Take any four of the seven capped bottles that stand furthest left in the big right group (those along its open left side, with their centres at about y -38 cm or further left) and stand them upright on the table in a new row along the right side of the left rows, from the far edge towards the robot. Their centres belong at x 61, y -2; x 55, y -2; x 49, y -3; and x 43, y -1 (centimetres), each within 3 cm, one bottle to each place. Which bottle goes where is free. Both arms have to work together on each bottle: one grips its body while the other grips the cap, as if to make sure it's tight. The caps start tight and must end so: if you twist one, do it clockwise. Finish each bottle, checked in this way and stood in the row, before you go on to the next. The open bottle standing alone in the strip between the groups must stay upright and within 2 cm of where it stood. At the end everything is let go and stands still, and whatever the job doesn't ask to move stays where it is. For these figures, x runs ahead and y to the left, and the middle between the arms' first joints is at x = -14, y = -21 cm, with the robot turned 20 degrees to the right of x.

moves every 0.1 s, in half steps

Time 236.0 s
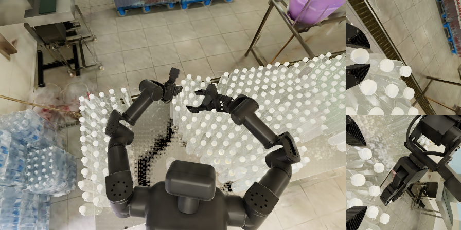C563 R527737397424549543550501587105e623704300 L513750430527571564592500461029e445704328

R456504527 L476456492
R451502534 L467432494
R468500524 L477442501
R468500524 L477444498
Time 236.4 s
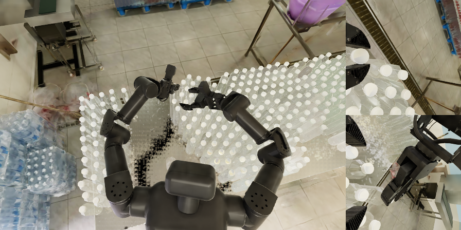C563 R519738401424549543549501587105e616705306 L508743428527571565592500461029e441702328

R459504532 L469442488
R466502520 L475448497
R469500522 L475444497
R461500533 L470442483
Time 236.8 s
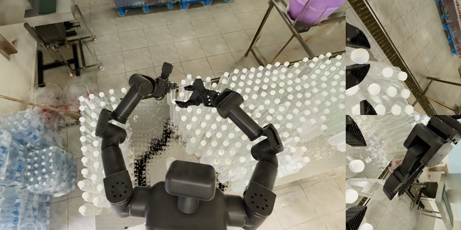C563 R511739406425550543550501587105e608705311 L503734424527572564592500461029e437700327

R465498521 L475450494
R466500523 L471450492
R458502534 L468446479
R465500521 L473454490
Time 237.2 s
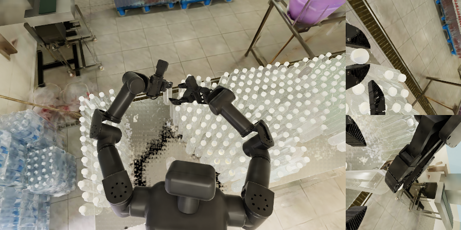C563 R502739411424550543550501587105e599705315 L497726421527572564592500461029e432697326

R470498520 L480462498
R470500528 L487470491
R465498521 L485468494
R473498520501500498477 L490476500
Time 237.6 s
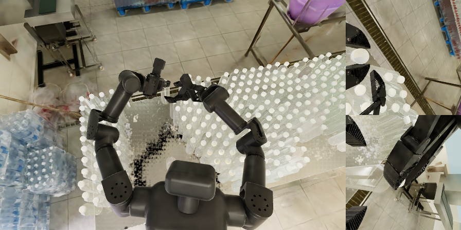C563 R496740414424550543550501587105e592704318 L494722419527572564592500461029e430696325

R480500518501500498477 L496484502e490484497
R481498516500500500480 L498488503e490484497
R488498513500502500491 L499488504
R489498512 L500492503
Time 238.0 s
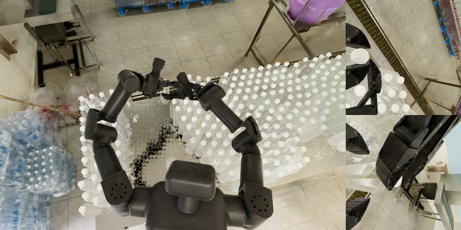C563 R492740417425550543550501587082e586702319 L493722419527571565592500461029e428694325

R489498512 L502490501
R489498512 L502492501
R489496512 L500496503
R494496508 L499496502
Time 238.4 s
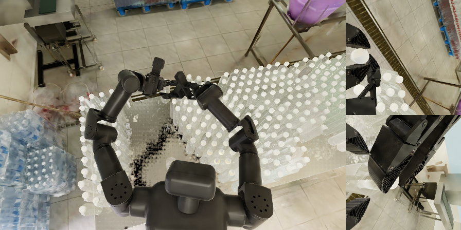C563 R490740418425550543550501587082e583702320 L494721419528571565592500461029e428694325

R498496506 Le494490498
R502498504 Le494490498
R502498504
R502498504
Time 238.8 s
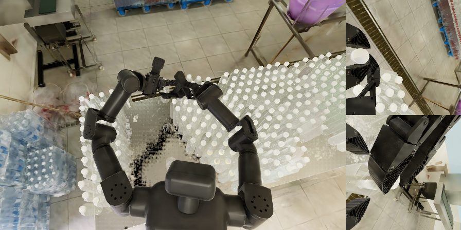C563 R489740419425550543550501587082e583702320 L493720420527571565592500461029e427693325

R502498504
hold
hold
hold
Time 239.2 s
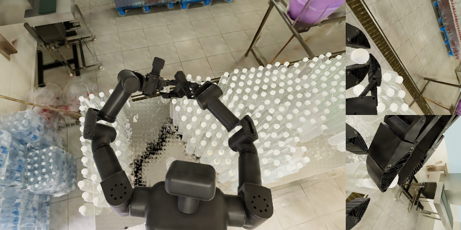C563 R490740419425550543550501587082e582701320 L493721419527571565592500461029e427693325

hold
hold
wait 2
R497500500500500500461
R496500502500500500461
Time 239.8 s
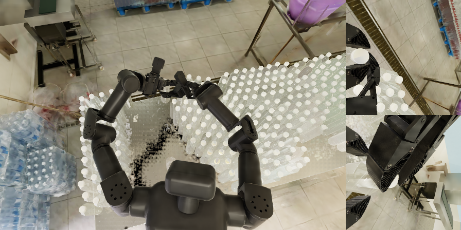C563 R490740419425550543550500586066e582701320 L493721419527571565592500461029e427693325

R496500502500500500469 L500500500500502500490
R497500500500500500487 L502500501500506500490
R498500499500500500487 L503500500500514500490
R497500498500498500487 L501500498500520500490
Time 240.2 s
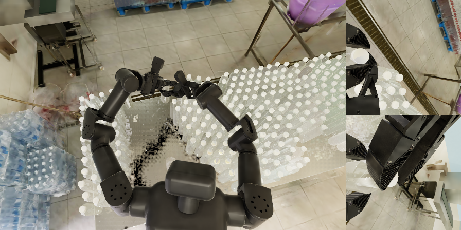C563 R490740420425550544551500586057e582701320 L494721420532571563589500455029e426692324

R496500495 L502500497499518502490
R497498498 L501500498499514502490
L501500498500508500490e490484497
Le491488496
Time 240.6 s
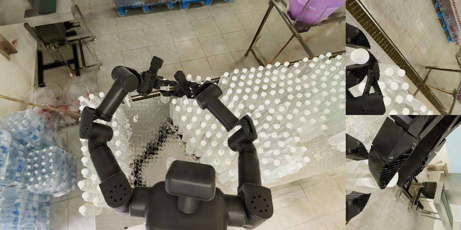C563 R489740420425550543550500587056e582701320 L493720419537571560585500448028e425689324

hold
hold
hold
hold
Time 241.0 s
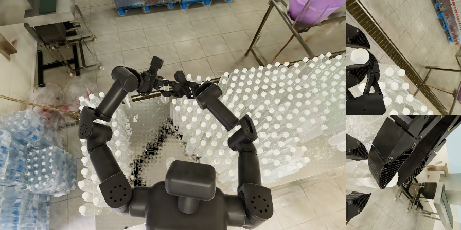C563 R489740420425550543550500587056e582701320 L493720419536571560585500448028e425688324

R497500500500500500540 L502500501
R496500502500500500540 L499500502
R511498495500502500540 L484504501
R531500491500502500525 L468510499
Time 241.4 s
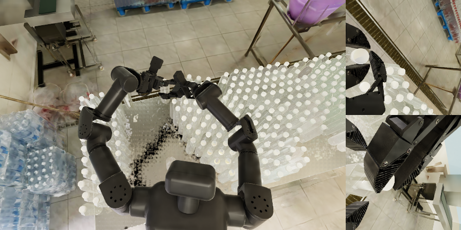C563 R488739419425550543549500587093e582701320 L494721419538571560585500447028e424688323

R548502481500502500512 L447518494500494500490
R556504477500502500505 L435524490500494500490
R557500472 L431524490500494500490
R555500468 L433522491502494501490
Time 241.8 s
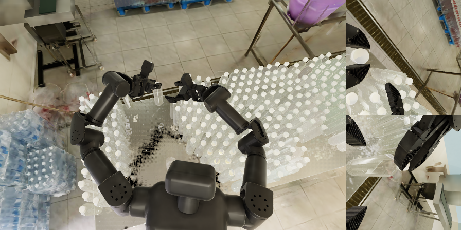C563 R497738414424549543549500587105e594703317 L482725417536571561586500450028e416691318

R552500466 L434522489502494501490
R551502463 L434522489
R548502461 L433524491499494502490
R548504458 L431522490499492502490
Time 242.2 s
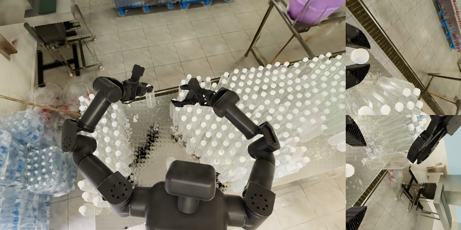C563 R507737405424549543549500587105e607705311 L468730414533571562588500453028e408692310

R543504454 L431522490
R541504453 L431522490500494500490
R537504453 L431524490500494500490
R537504453 L432524488500494500490
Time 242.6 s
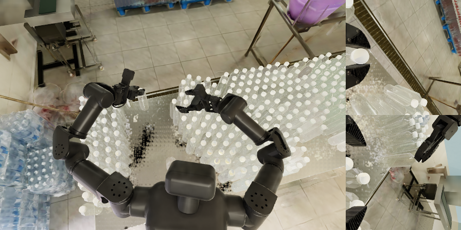C563 R514737395424549543549500587105e617706304 L455734412532571563590499456028e401692303

R538504451 L431524490502494501490
R538504451 L431524490502494501490
R538506451 L431526490499494502490
R536506450 L431528487499494502490
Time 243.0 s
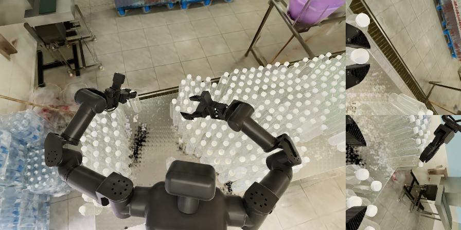C563 R521737384424549543549500587105e625706297 L442739410530571564591500458028e396692296

R531504461 L435530490
R526502472 L444530492499496502490
R520502480 L457526494
R518504486 L465524497
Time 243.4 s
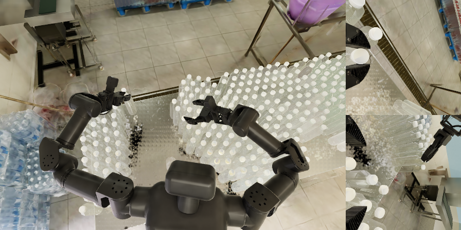C563 R524736379424550543549500587105e630705292 L434743408529571564591500460028e393691291

R513504489 L468522499
R512502494 L474522498499496502490
R511502495 L478518499
R510502497 L483510500
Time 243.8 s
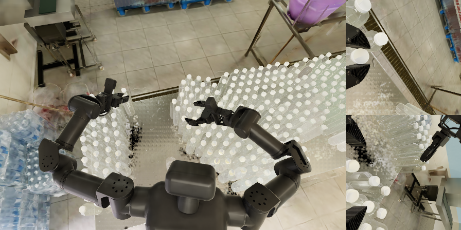C563 R525736377424549543549500587105e632705290 L430747408528571565592500461028e393692290

R510504497 L487510501
R510502497 L490514500
R510502497 L493518500
R508502499 L491514499
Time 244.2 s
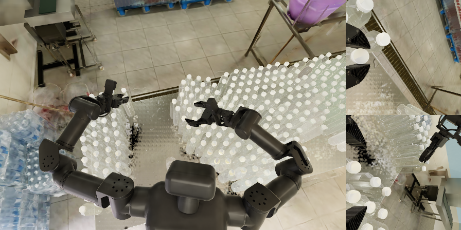C563 R526736375424550543549500587105e632705289 L430749408528571565592500461028e393692289

R507504500 L492508501500498500523
R506504502 L492506501500498500523
R506504502 L491508499499498502519
R508504503 L491512496499498502508
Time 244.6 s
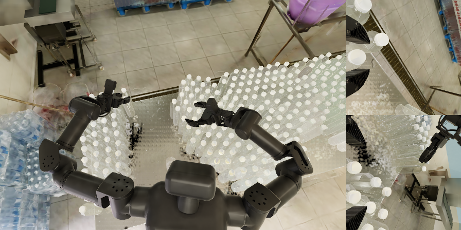C563 R526737375424549543549500587105e633705289 L430749409528570566592500461048e393692289

R508504503 L491512496
R505502504 L490512493
L492512494
L494510495
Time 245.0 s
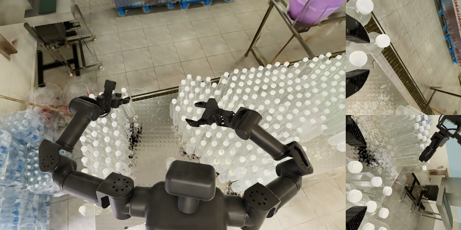C563 R527737375425550543550500587105e633705288 L429749409528570566592500461050e392692289

L497506498
L498504499
hold
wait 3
L498478496
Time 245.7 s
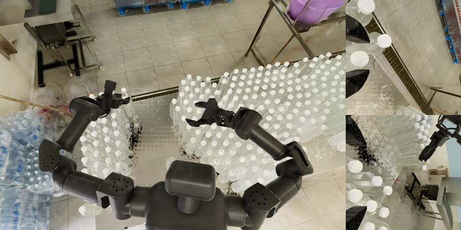C563 R527737376425550543550500587105e633705288 L429750408527571565592500462050e392692289

L496458495
L518432496
L540424492
L562448493
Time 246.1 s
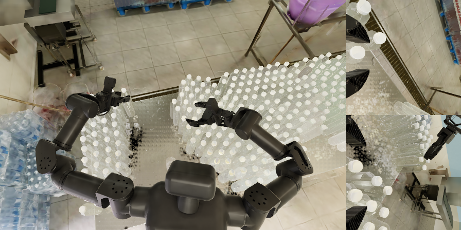C563 R527737376425550543550500587105e633705288 L433739406526571565593500463050e392690289

L572478496
L577500492
L576500491
L576500491
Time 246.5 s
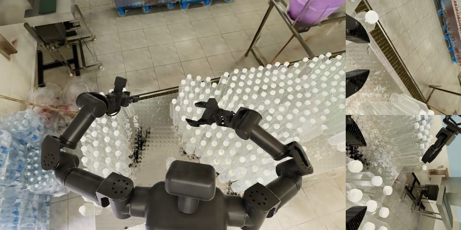C563 R527737376425550543550500587105e633705288 L447739405526571566593500463050e395692293

L577500492
L575500492
L576500491e525528530
L576502491e527530532
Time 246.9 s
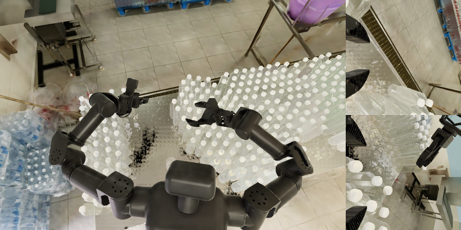C563 R527737376425550543550500587105e633705288 L462739403526571566593501463050e399696298

L579502490
L576500491
L576502491
L576502491
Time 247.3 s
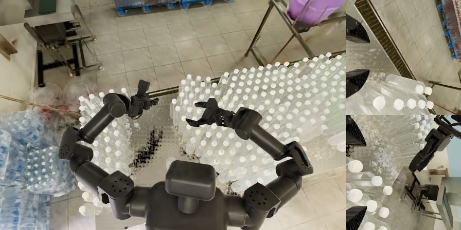C563 R527737376425550543550500587105e633705288 L474740401526571566593501462050e403700304

L577500492
L577500492
L576500491
L570500492
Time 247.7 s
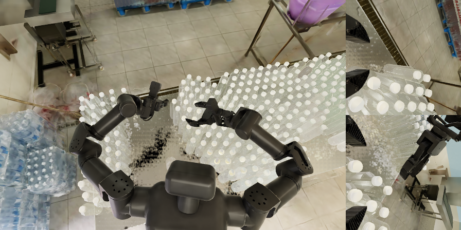C563 R527737376425550543550500587105e633705288 L491741400526571566593501462050e411704310

L562498493
L549498494
L538498495e528516516
L530500497e525516513
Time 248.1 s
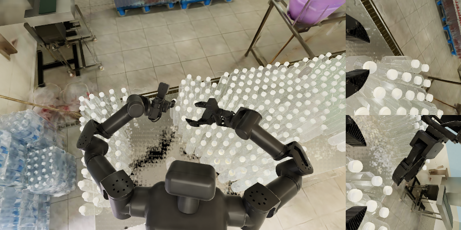C563 R527737376425550543550500587105e633705288 L500741398527571566592501462050e417707314

L526500499
L520498500
L517498500
L516500499
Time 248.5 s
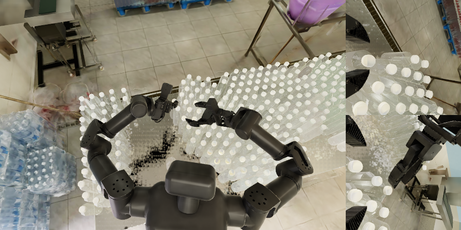C563 R527737376425550543550500587105e633705288 L503741398527571565592500462050e420708316

L516498499
L518498499
L513498499
L507498500
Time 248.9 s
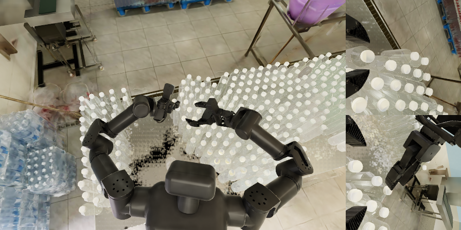C563 R527737376425550543550500587105e633705288 L506742397527571565592500462050e421709316

L502496501
L502496501
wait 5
L504512508
L507526517
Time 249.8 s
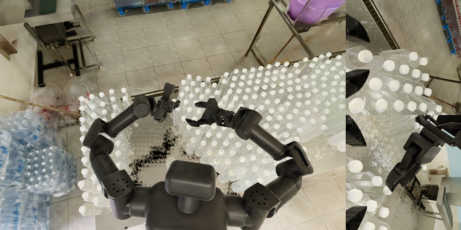C563 R527737376425550543550500587105e633705288 L507742399527570566592500462050e422709317

L511546525
L513556529
L509540519497500500464
L503520507497500500464
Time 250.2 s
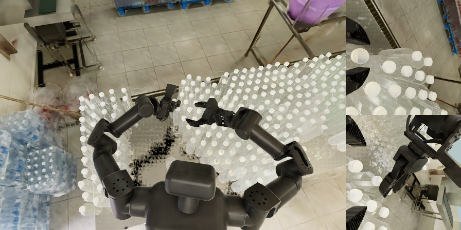C563 R527737376425550543550500587105e632705289 L509750404527571565592500462035e425711318

R485500507 L500504503500500500473
R471502516 L500502500500502500488
R452502522 L494492498500502500488
R446502527 L487482498500500500488
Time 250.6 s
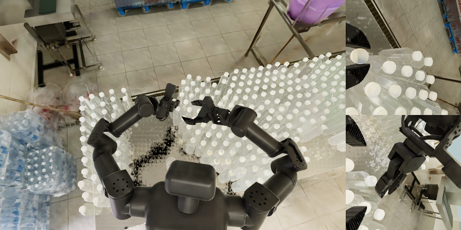C563 R521737379425549544550500586105e628707293 L508750403527571565592500461028e425711318

R443502528 L474458498
R444502529 L467434501
R443504531 L462418505
R443504531 L460422503
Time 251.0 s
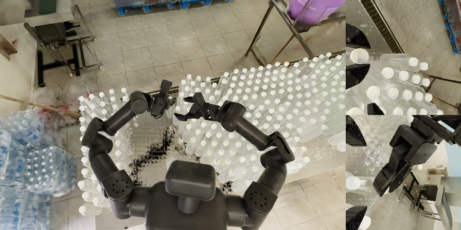C563 R510738386425549544550500587105e619709302 L501740402527572564592500461028e421706317

R443504528 L457426501
R443502528 L457428501
R444502529 L456428500e480476493
R446502530 L454430499
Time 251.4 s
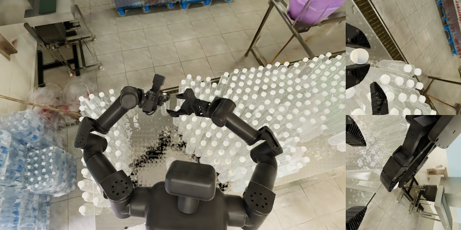C563 R499739392425549544550500587105e609709309 L493729401527572564592500461028e416701316

R465502517 L472452502
R467500515 L478464504
R462500522 L480470500
R461498516 L479468502
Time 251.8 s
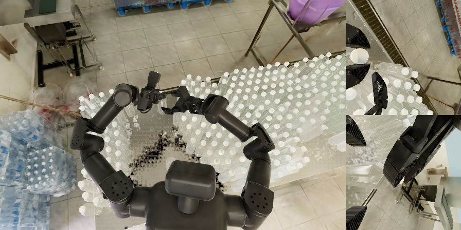C563 R492740396425550543550500587105e601709312 L488723400527572564592500461028e414698315

R471500513500500500477 L488476503
R475500514500500500477 L498486503
R476498510500498500480 L498490503
R480498508500498500490 L498490503
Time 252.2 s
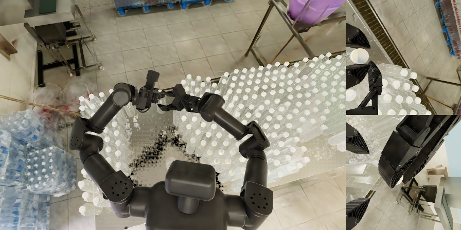C563 R487740398425550543550500587083e597708315 L488722400527571565592500461028e413697315

R483498507 L499490502
R484498505 L499490502
R485498507 L499492502
R483498507 L499494502
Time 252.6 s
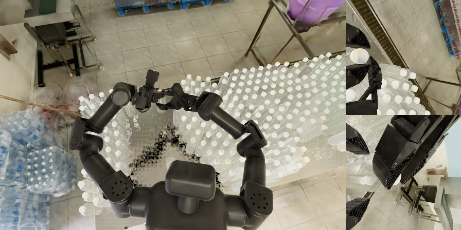C563 R485740400425550543550501587082e594708316 L487721401527571565592500461028e413697314

R486498505
R493496500
R498496499
R497496498
R497498498
R497496498
hold
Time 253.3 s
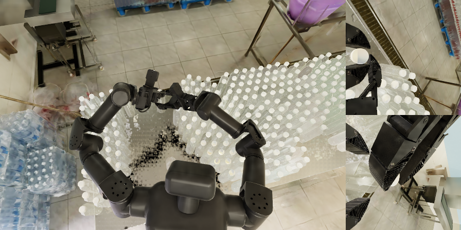C563 R484740400425550543550500587082e593708316 L487721401527571565592500461028e413697314

hold
hold
hold
R497500500500500500461
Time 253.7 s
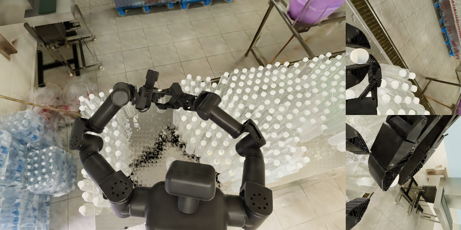C563 R484740400425550543550500587078e593708316 L487721401527571565592500461028e413697314

R495500504500500500461
R495502504500500500469 L502500501500504500490
R497502500500500500486 L503500500500506500490
R498502499500500500486 L504500498500512500490
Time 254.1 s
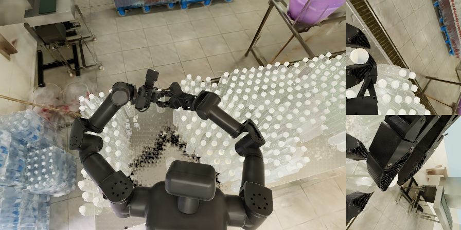C563 R483740401425550543550500587057e592708316 L487721401529571565591500459028e413697314

R498502499500500500487 L504500498500520500490
L504500498500520500490
L502500497497518500490
Re503490502 L502500497497510500490
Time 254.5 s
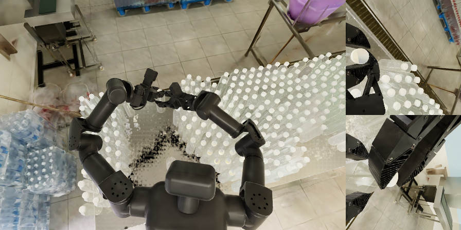C563 R483740401425549544550500587057e592707316 L487721401536571560586501448028e413696314

Re503490502
L506500499
L506500499
L506500499
L506500499
hold
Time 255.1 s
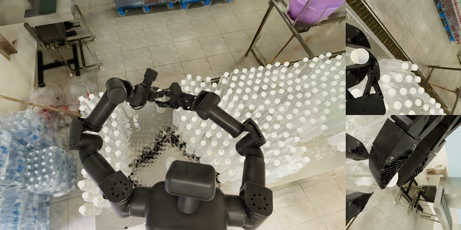C563 R483740401425550543550500587057e592706317 L487721401536571560585501448028e413696315

hold
hold
hold
R497500500500500500540 L500500500
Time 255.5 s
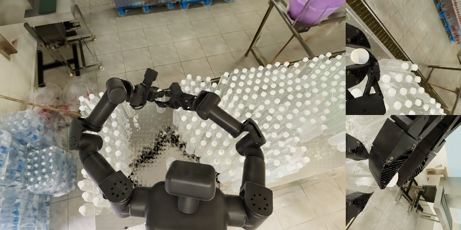C563 R483740401425550544550500587057e592706317 L487721401536571560585501448028e413696315

R496500502500500500540 L499500502
R514496495500500500540 L480506500
R534494490500502500524 L460514501502494501490
R553492482501502498511 L441526497502492501490
